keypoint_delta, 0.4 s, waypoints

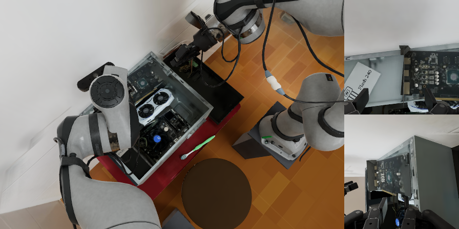R 14 757 409, -73 58 -36, 46 81 36, 32. L -208 743 250, -22 94 27, 79 0 62, 90. Camera 997, 0 97 26, 100 0 0

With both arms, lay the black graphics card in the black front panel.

R486509503497489496493492493 L498513517499501500499500499
